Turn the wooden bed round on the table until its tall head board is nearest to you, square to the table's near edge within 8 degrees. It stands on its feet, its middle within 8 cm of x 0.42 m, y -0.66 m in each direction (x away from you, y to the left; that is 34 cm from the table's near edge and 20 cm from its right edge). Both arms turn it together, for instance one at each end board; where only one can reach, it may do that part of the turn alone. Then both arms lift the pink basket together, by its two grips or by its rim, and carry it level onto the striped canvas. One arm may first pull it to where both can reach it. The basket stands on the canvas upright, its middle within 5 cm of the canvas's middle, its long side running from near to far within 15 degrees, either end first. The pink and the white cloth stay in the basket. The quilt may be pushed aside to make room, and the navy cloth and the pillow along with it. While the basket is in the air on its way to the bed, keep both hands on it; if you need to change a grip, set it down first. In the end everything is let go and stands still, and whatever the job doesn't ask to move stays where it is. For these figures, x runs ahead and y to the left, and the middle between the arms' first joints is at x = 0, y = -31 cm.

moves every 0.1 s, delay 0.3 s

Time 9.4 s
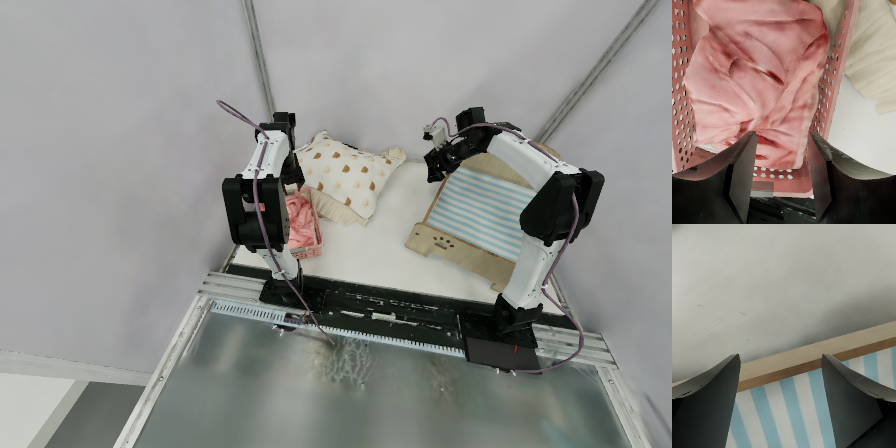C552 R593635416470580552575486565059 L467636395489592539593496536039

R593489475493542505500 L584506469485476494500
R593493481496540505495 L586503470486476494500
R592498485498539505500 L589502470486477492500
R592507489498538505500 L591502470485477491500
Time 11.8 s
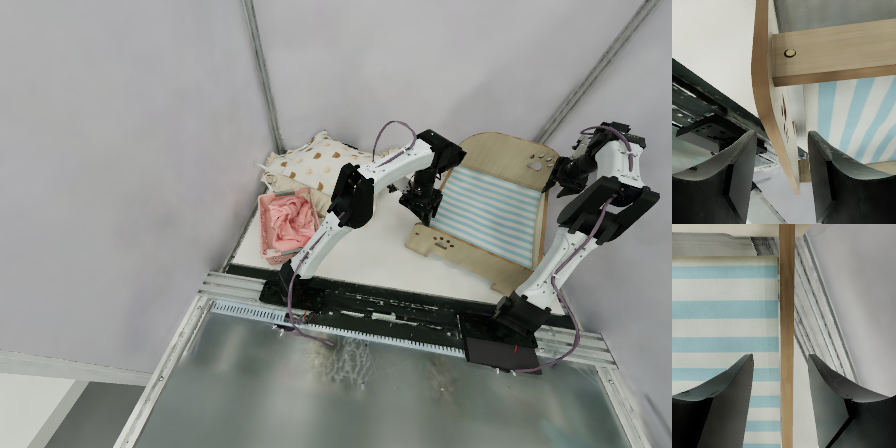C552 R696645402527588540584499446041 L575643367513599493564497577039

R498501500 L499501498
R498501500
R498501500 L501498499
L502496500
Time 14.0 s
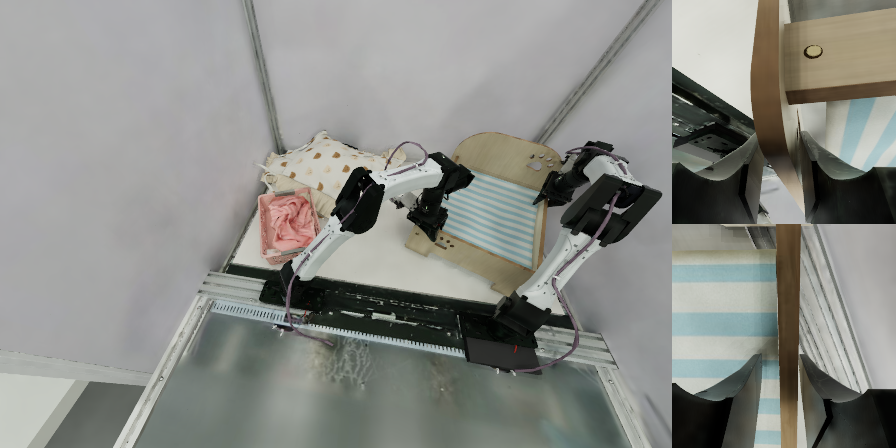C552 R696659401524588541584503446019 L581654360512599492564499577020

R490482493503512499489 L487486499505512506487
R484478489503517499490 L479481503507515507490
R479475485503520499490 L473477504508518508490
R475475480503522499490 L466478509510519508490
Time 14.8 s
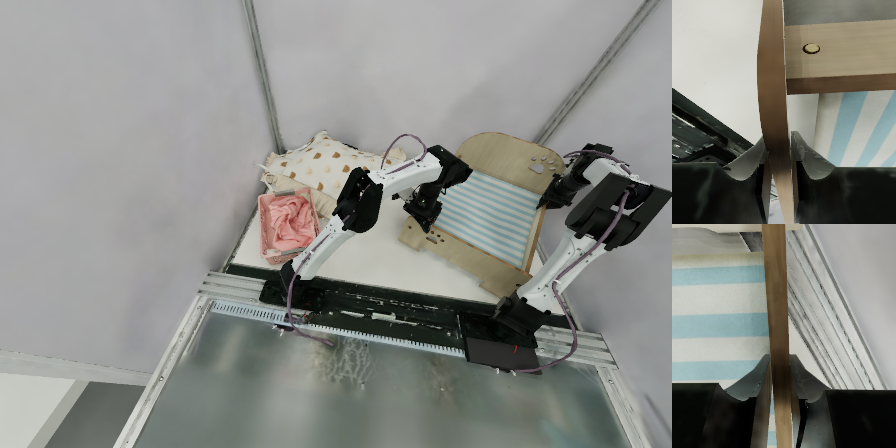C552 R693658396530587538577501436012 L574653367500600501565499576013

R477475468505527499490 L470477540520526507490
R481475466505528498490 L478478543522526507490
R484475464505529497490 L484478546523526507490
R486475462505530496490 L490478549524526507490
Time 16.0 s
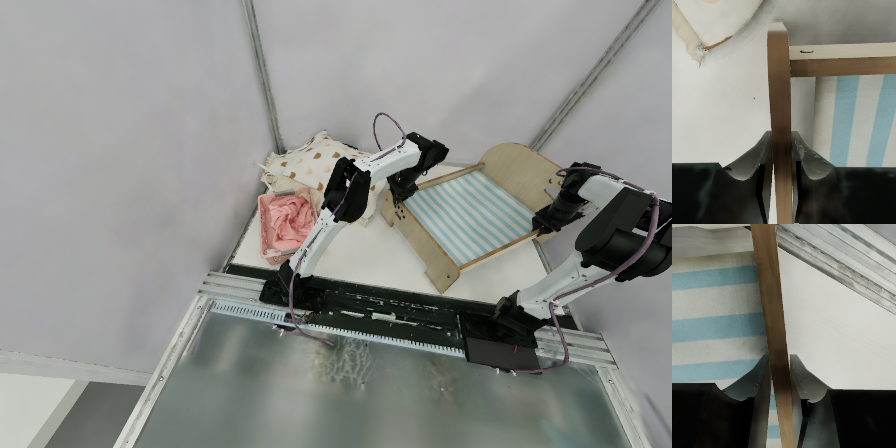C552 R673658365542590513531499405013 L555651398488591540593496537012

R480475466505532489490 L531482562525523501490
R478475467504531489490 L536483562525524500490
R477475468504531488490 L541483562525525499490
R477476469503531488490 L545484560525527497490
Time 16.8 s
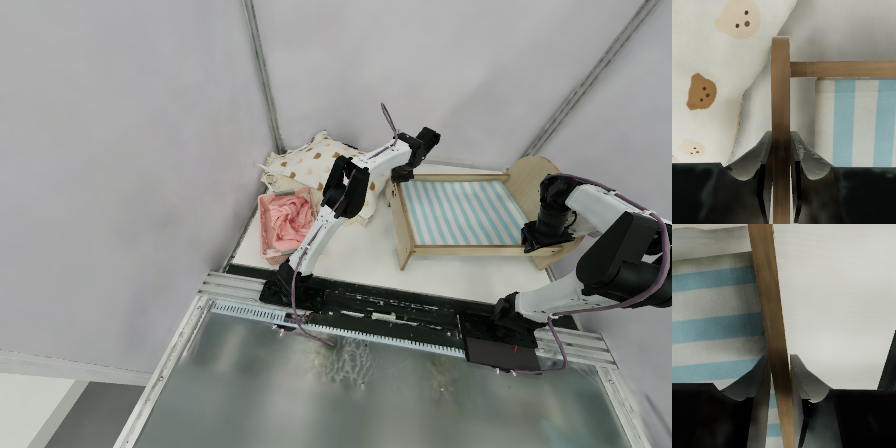C552 R654656347543590492488497401014 L559649426501574567600500497012

R491482477502522489490 L537487533516518495508
R500482484502514489540 L527487527513509494500
R505482489502507489540 L518487520510501494500
R507483493502499489538 L511487515508494494500
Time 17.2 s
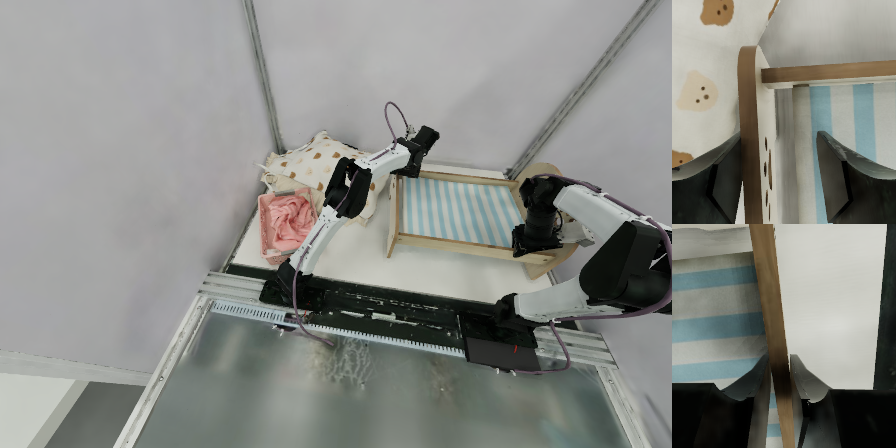C552 R643655343542589485472497404013 L568649435516565574597503476054

R503487494498492492506 L508487513508490493500
R502485493496492494500 L505485508508491494500
R503482492495494494500 L502485502506493494500
R505468491496495495500 L494480492506495495500
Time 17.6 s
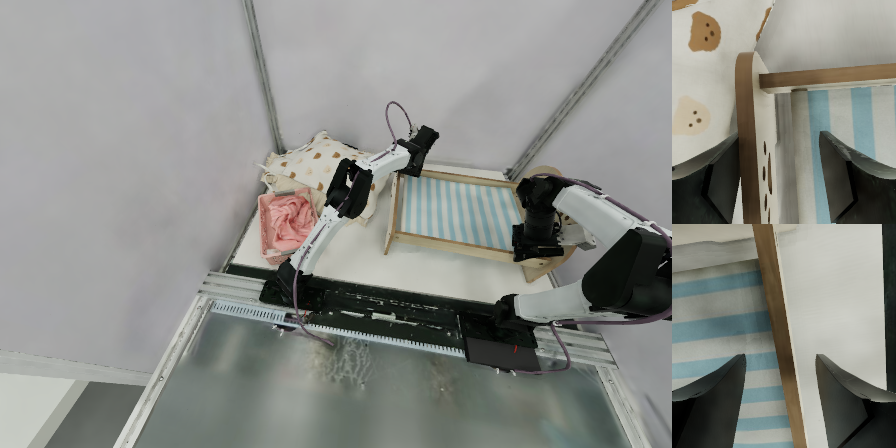C552 R642653343545588487465505407054 L570649438519562576596504472056

R505454490496495494500 L488473481505496494500
R506441495495491494500 L482457467507496493500
R507435496492488493500 L482438461511495489500
R511436509490478491500 L483440450511495489500
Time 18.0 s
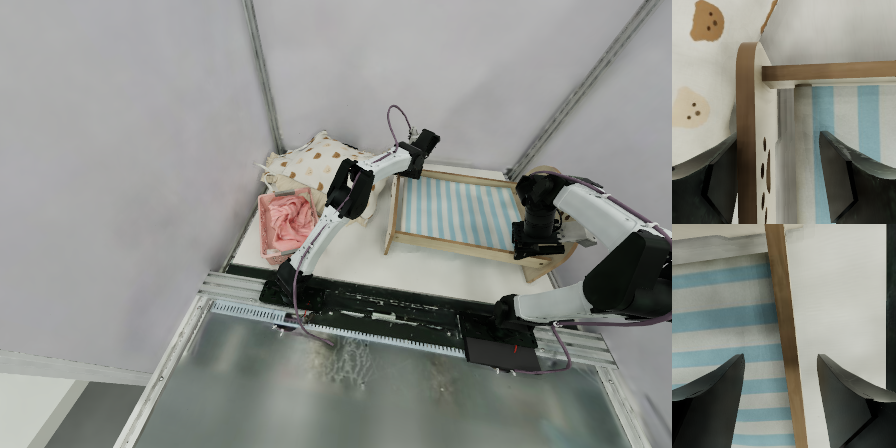C552 R642649344546588490467507406055 L569652435515564575597507475056

R515441520487470489500 L485449443511495490500
R519448535485460487500 L488464436510494491500
R523450547486453485500 L488476431508494492500
R526451555488449483500 L487482428507493493500
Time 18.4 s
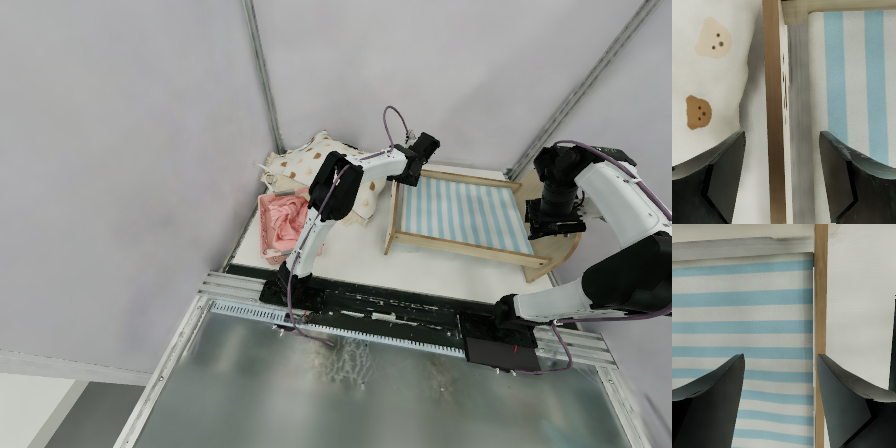C552 R644631351550587499477513404055 L561643417516564575596506474056

R528452561492447482500 L486482428507492493500
R535459563496447481500 L487486429506491493494
R539466564498447482500 L488492430505490495494
R546478563501447483495 L494503432504491497483
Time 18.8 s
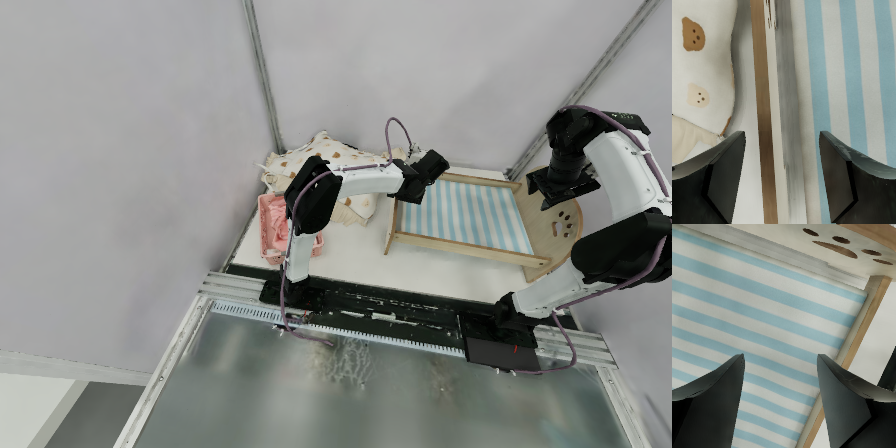C552 R649617369555582517518508402055 L559639391520561576596505471056

R549484566505446484495 L499512435503491498487
R550489567508446486493 L505521444503491499476
R549488568511446487500 L510529453503491500484
R543490563512450489495 L515538471503491500476
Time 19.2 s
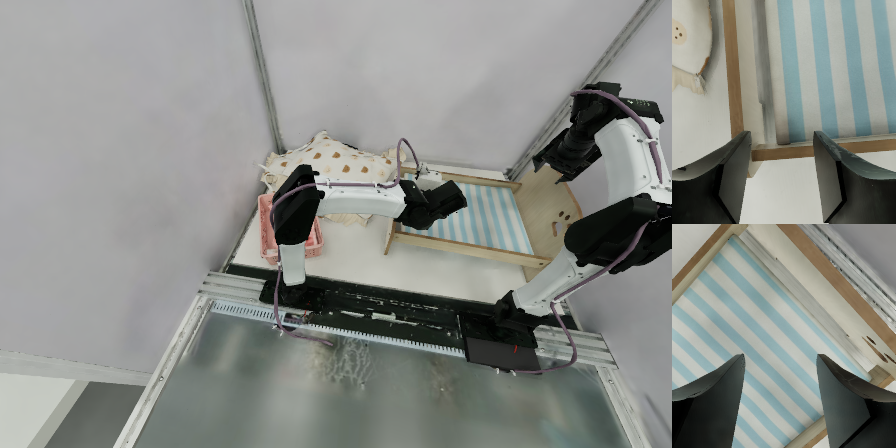C552 R661610386551576541560503420053 L559637365524560576595501469043

R536492555511455490500 L519538484504491498487
R523497539508465492500 L519531501505492496487
R514498527505474494500 L520527510506493495500
R505498515503482495500 L519519513506494494491
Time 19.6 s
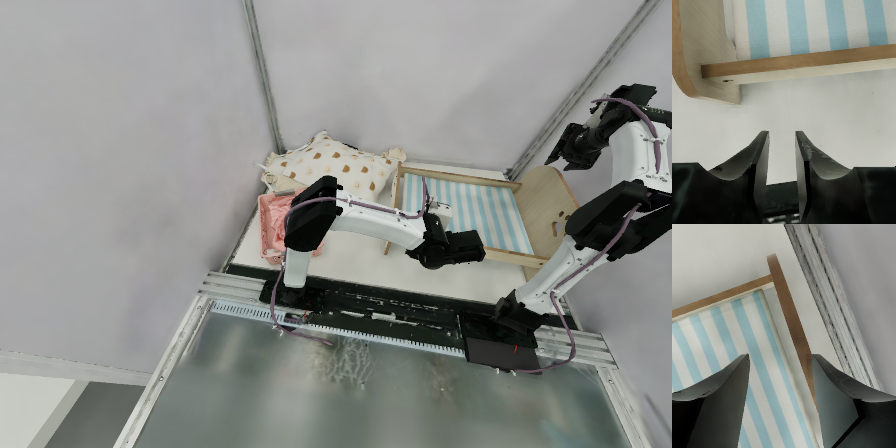C552 R678614403532571563587503451046 L562648346521563575595505469015

R501494509502488496500 L517514513506495494500
R499493503501492497500 L512508513506495495500
R499492501501495497500 L508503513506495495500
R499492500501496497500 L505501513506495496500
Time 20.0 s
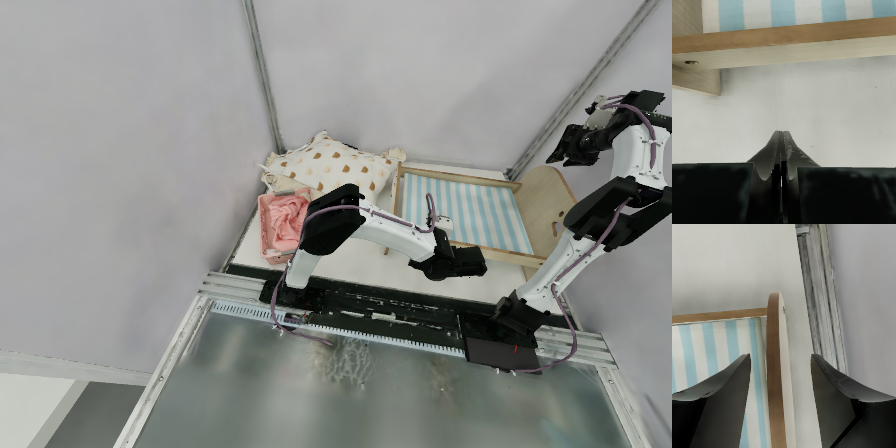C552 R684617411519568571596503471045 L566658344519563575596505472000

R499493499500497498500 L504501513506496497500
R499494499500497498500 L502501513506496498500
R499493499500498498500 L502501513506496498500
R499495499 L501502512506496499500
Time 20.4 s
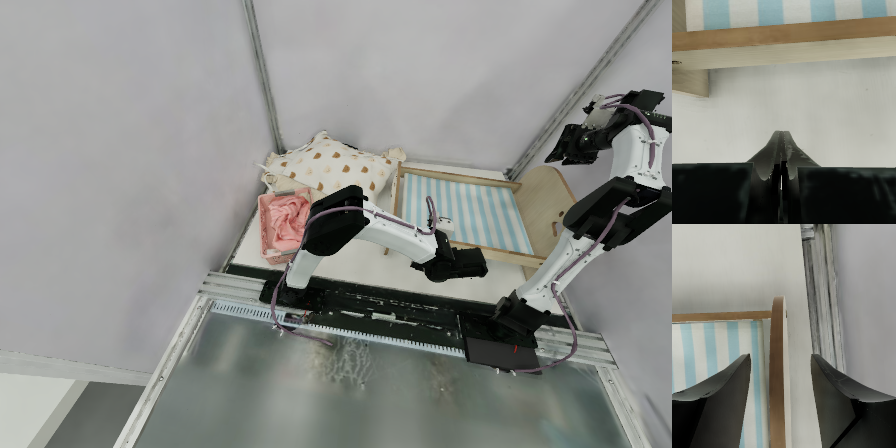C552 R684617412517567572597502475045 L568659344520563575596502472000

R500496499 L500502509505497500500
R500498500 L500501505503498500500
R500498500
hold
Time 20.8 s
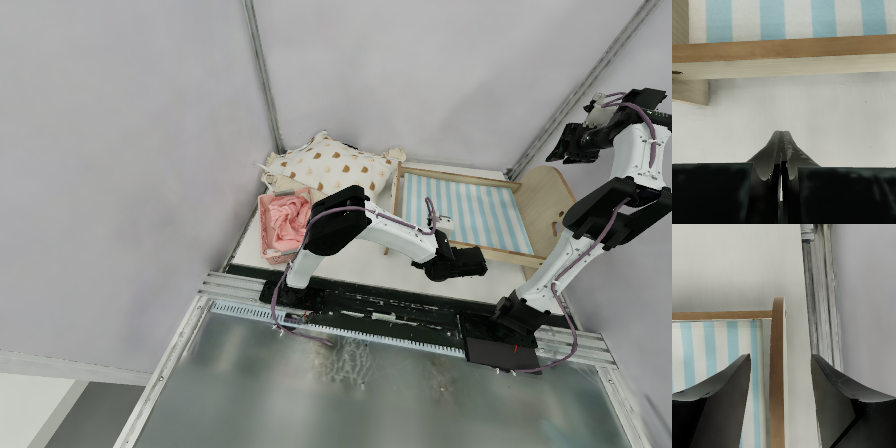C552 R684616412517567572597501476045 L569659347519560578597502475000

R500502500
R500502500
hold
R500502501
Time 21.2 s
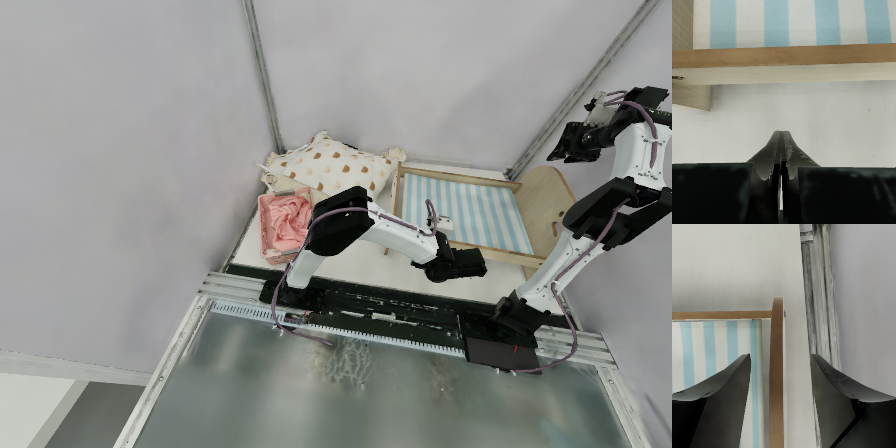C552 R684615411517567572597500477045 L569659348518558580597502476000

R500502501
hold
hold
hold
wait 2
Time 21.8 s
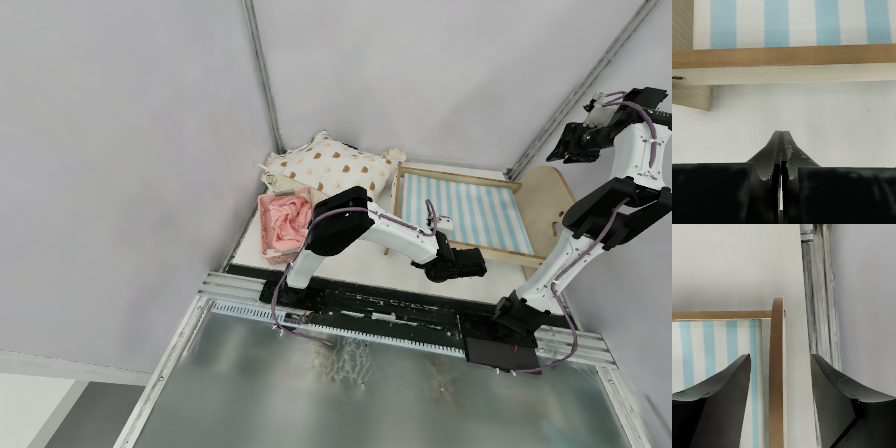C552 R684615412517567572597500477045 L569659348518558580597502476000

R500503500 L500500501
R499508501499500500500 L501501504
R499516502497499501500 L502502510
R499522503495499501500 L504504514
R500526505494499501500 L505505517
R499532506493499501500 L506507517
R498530505493499500500 L505508512499503501500
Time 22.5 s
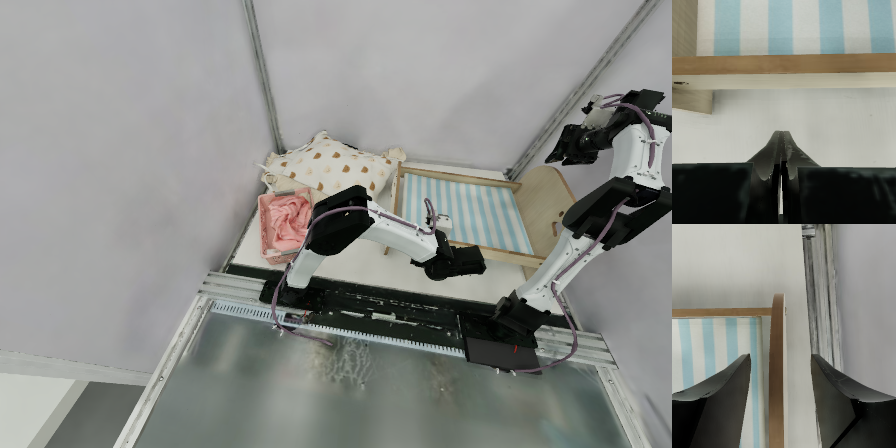C552 R684617411516568571597501477045 L568659350517557580597502478000

R496524503494499500500 L505509507498503501500
R496518503496499499485 L505509501498504502500
R496517503497499499485 L504509497497504502500
R497516502498499498460 L503509496498504502500
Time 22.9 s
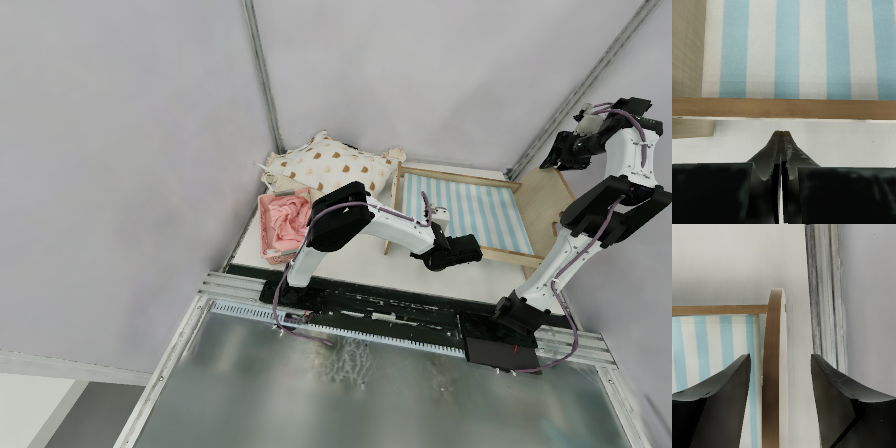C552 R685624412514572567597502477045 L569659356516556581598501480000

R498512503499499498469 L503509496498503502500
R500501502500500497480 L502506500498503502500
R504497498500503497488 L502503504498504502500
R507492492500505497488 L501499510498505502500
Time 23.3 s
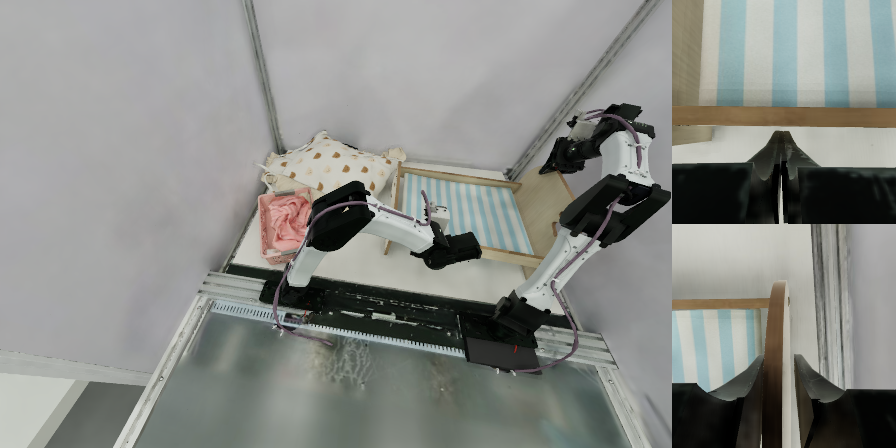C552 R683629412512575565597503478016 L570659357517556581598501479000

R510488487500507497488 L501495515499505501500
R514484478501511498490 L500491520499507500500
R515480470500514498490 L500485527501507498500
R519480458501519498490 L500482534502507496500
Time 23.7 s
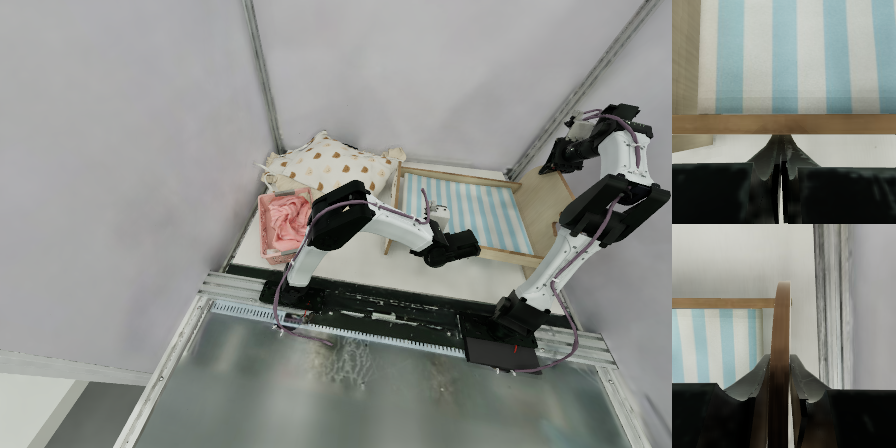C552 R683629412512575565598503479012 L570660358517558580597503477000

R521481448500522499490 L501479538503508494500
R519481439501525499490 L503479540504509494500
R517480436501526499490 L506479542505511493500
R511480438502526499490 L510479543505512492500
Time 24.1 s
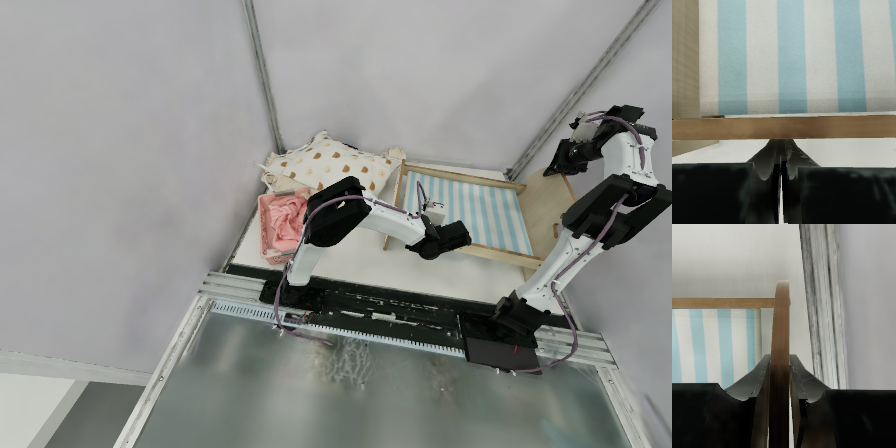C552 R686629408519575563596501471012 L568662363520561576595506470000

R506480439502526499490 L513478545506513491500
R500480443503525498490 L517476546506514490500
R497480445504525498490 L520474546506514488500
R493480446504526498490 L523473546506515488500
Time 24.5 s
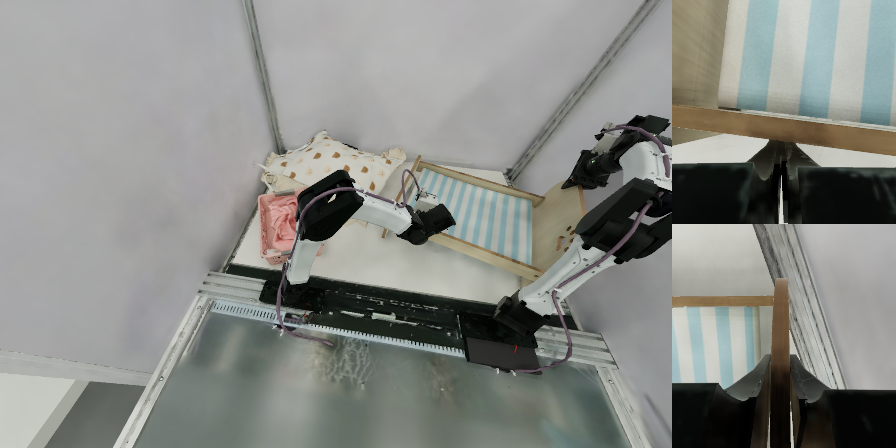C552 R693629391532577556587500450012 L565663374524562574592508463000

R490480448504526497490 L527474546506516487500
R487479449504526496490 L531475546506517487500
R485479449504527496490 L534477546507517487500
R484479449504527496490 L540476546507517487500
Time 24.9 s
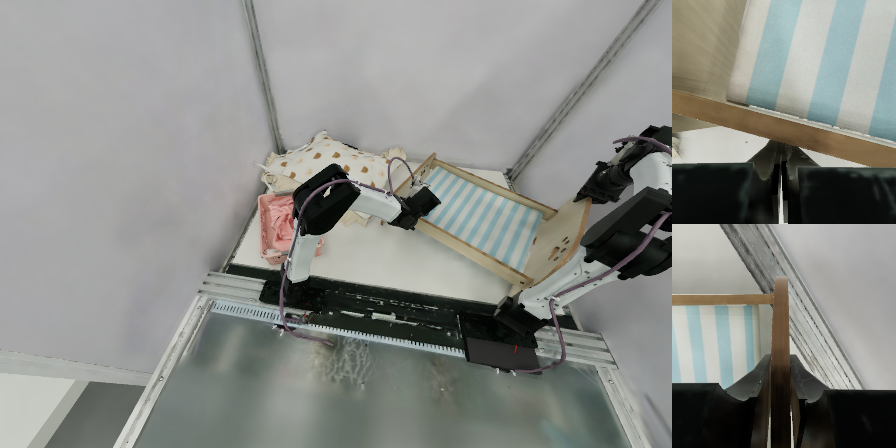C552 R692629376543578546574500433012 L563663387531563572589508455000

R483478449504528495490 L544472545507518486500
R481479449504528494490 L549469543508519486500
R479478450504528493490 L551469541508520486500
R476479452504528493490 L552471537507520487500
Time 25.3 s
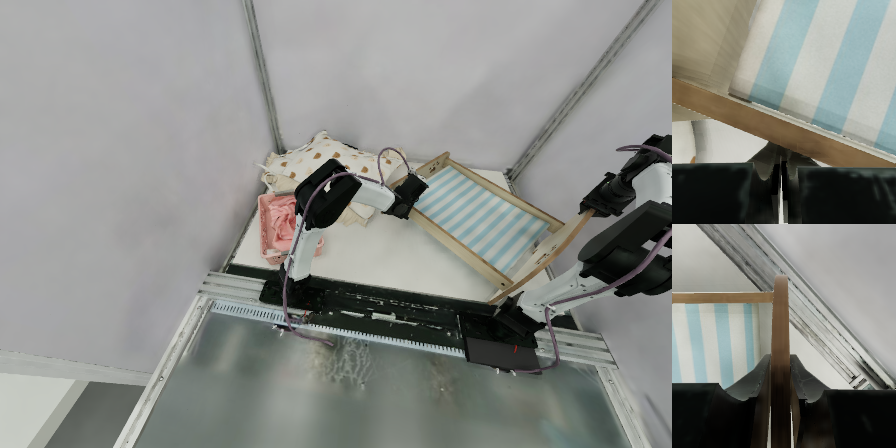C552 R687629362550579536559499419012 L563665400537563568585507448000

R475479454504527492490 L554473534507520487500
R473479457504527492490 L555474531506521487500
R473479459503526491490 L556475528506521488500
R472479461503526490490 L558476524505522489500
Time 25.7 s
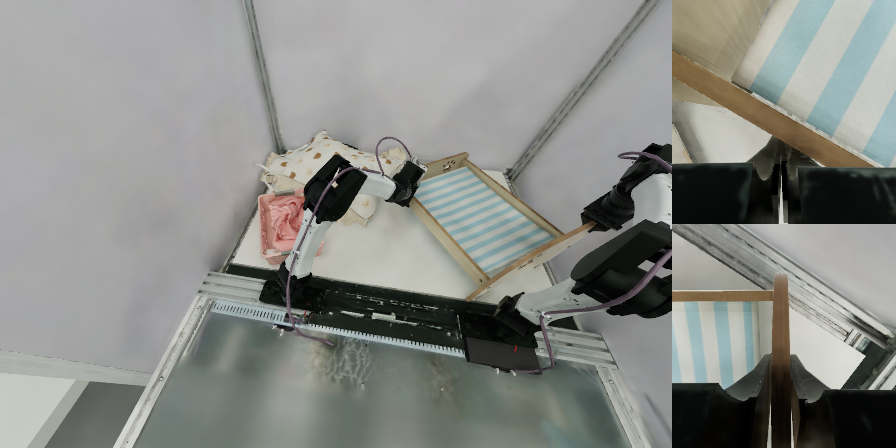C552 R680629348556580522538499407012 L569664414545561565580505440000

R471480462502526490490 L560476520505522489500
R470482464502526490490 L561477515504522490500
R470484466501525490490 L560479511503522490500
R473485469501523491490 L559480505503522491500
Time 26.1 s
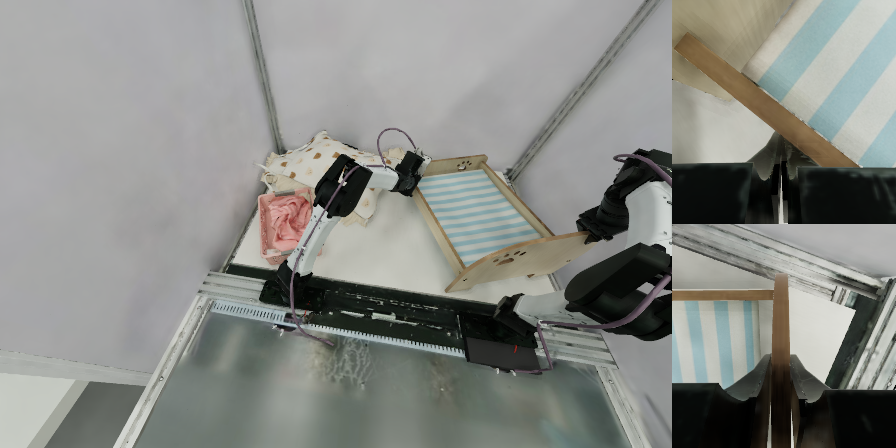C552 R671628338560580508515498401012 L577663427553558562574504433000

R475486471501522491490 L557483499502522491500
R481485474501518491490 L552484492501521492500
R486484476500516490490 L548485487500520492500
R497483481500509490540 L538486480500516493500
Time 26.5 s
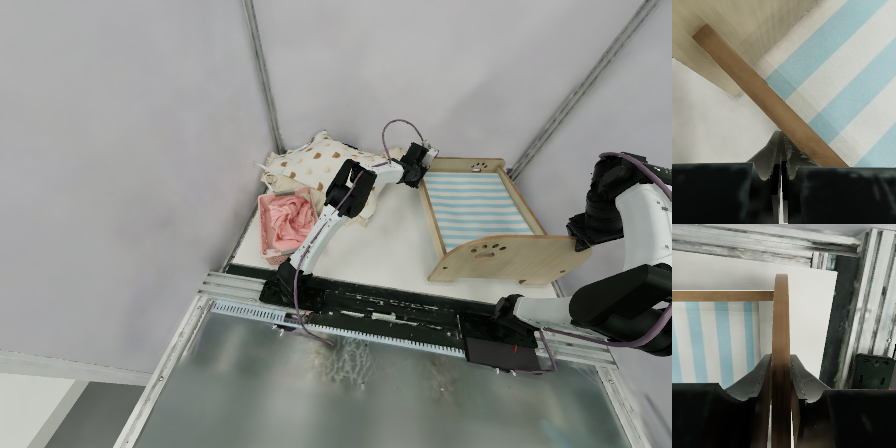C552 R660627331561579495495498400012 L587662437559555559569504427000

R505482486499504490540 L530486475500512493500
R511482491499499490540 L523486473500509494500
R511489494498497492510 L521485473500507493500
R509488494497497494506 L519470473501507492500
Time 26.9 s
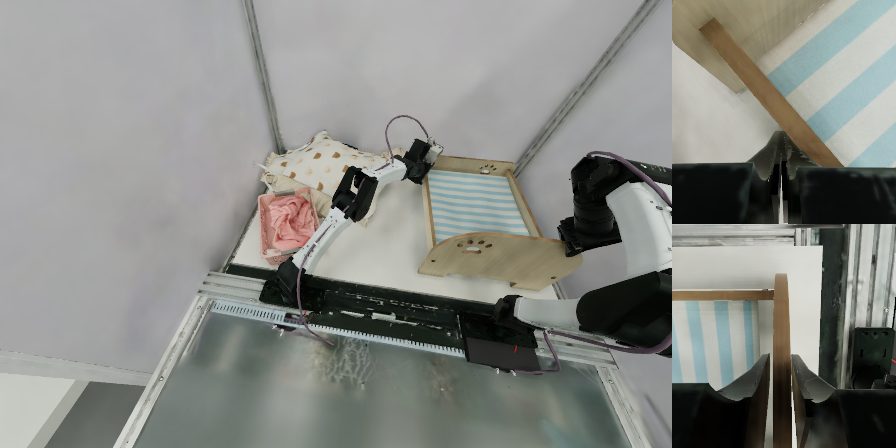C552 R654627328560579489484499401032 L592662441563553556565503424000

R508484495497498496500 L517451475504507490500
R504472497500496498500 L508431472505506488500
R499463498501494501500 L498417471506505488500
R484461507504484504500 L478407471506501488500
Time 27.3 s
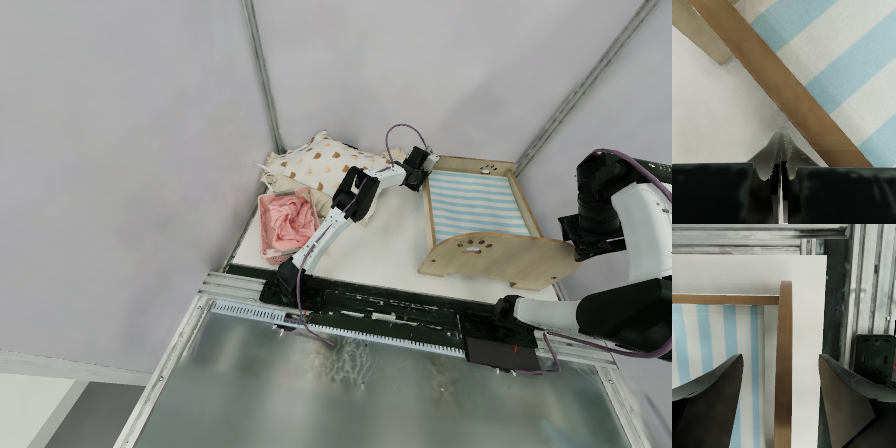C552 R655624329563578492486501401057 L590671437560560553565502424000

R470464514506476505500 L463401474507497488500
R451477528503464507500 L446407473506492489500
R436487541499455507500 L432416477505487491500
R425498553496450507500 L420428483504483493514
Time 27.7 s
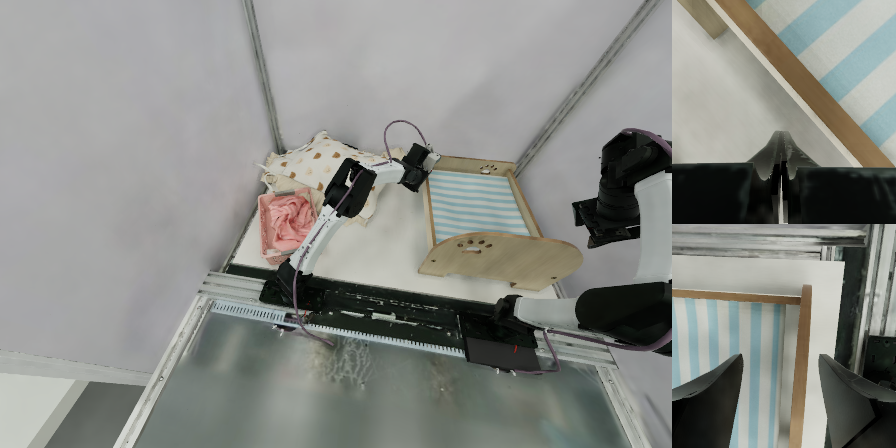C552 R655612333563578504493511401057 L584661427561561551563501423000

R422505560494449505500 L413438486503480494506
R417514564496451502494 L408450488501479495507
R413516568502452499494 L404460490499478495500
R405516562509454498490 L402469492498476494508
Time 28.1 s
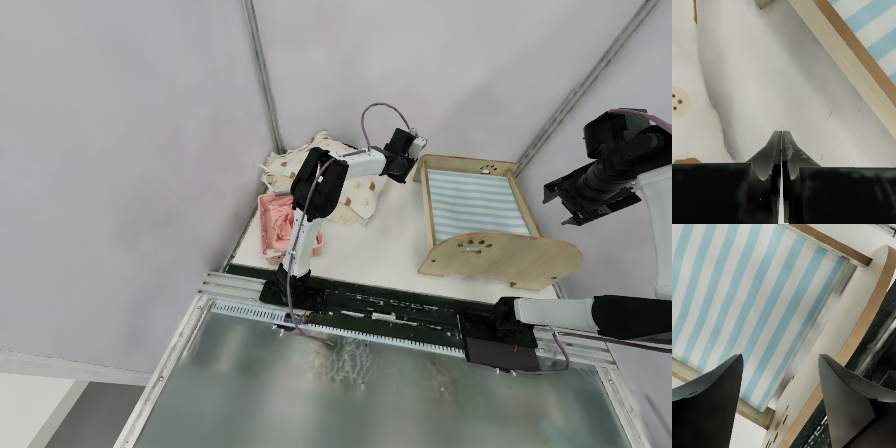C552 R635606347548581534537517409057 L562641419556558559572501431005

R401515555513456498494 L401477492498476493507
R395520542513458498492 L403484485498475492513
R391522535513460498500 L405488479498475492509
R387522521513462499493 L409492471499475491514
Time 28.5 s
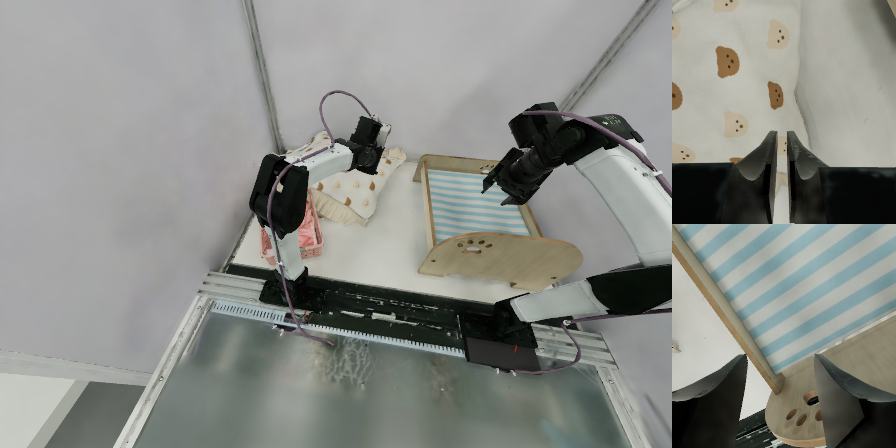C552 R606612365524583551577516438049 L530630418541557571587499451009

R386520512514463501500 L411495466500474490509
R387523505514467502494 L414503459500475490512
R389526501513471504500 L418508456501476489507
R391532506511478505500 L423515455502481488506
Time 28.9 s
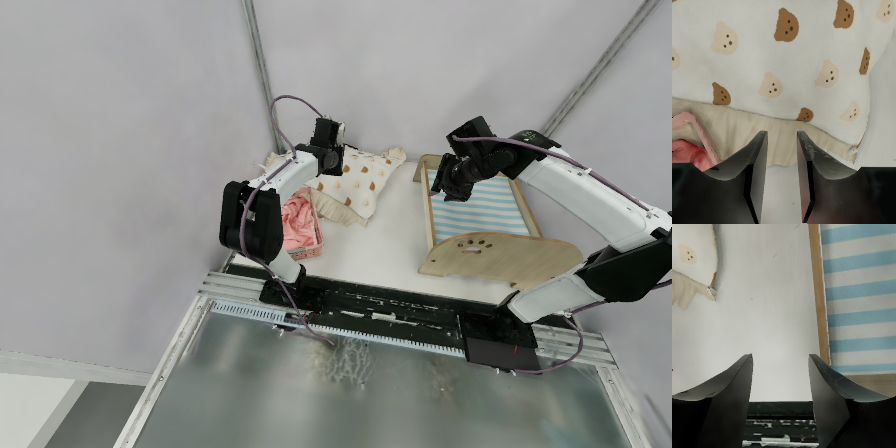C552 R572620373499578563596519478041 L497628412521557579598494479025

R393536510510484506500 L427520456503486487500
R396538516509489507500 L432523459504491487500
R397532520510492510500 L437524463506496488500
R405524520510495512500 L448525470507502490500
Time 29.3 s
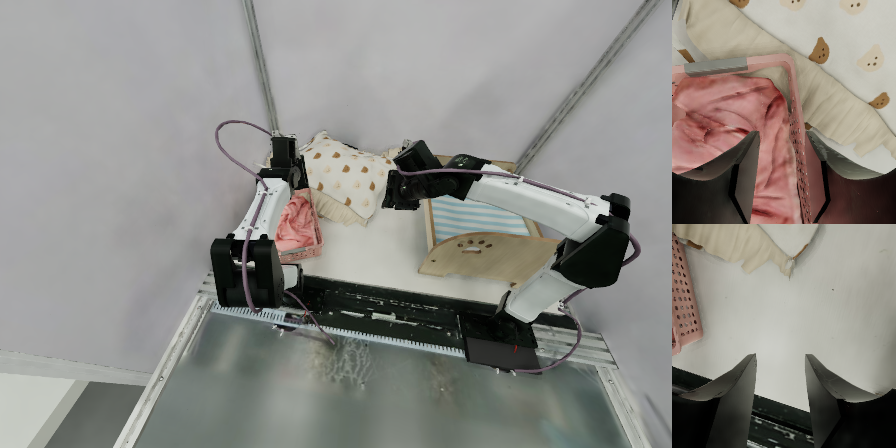C552 R538631371478573564597521509036 L465632398498556583598486512035

R414521519510497512500 L456526476509506492500
R432519515508499510500 L472523488511511496500
R446518513507500508500 L481522497512513499500
R465511509506502506500 L494514505511514502500
